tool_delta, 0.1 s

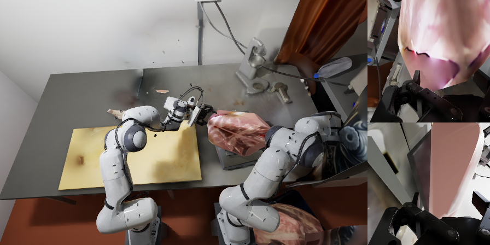R 526 1076 537, -92 34 21, -33 -94 8, 87. L 172 1097 680, 90 42 -11, -43 78 -45, 88. Camera 1253, -2 86 51, 100 3 0

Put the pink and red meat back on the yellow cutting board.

R501499500501500500501 L501496502500500500499
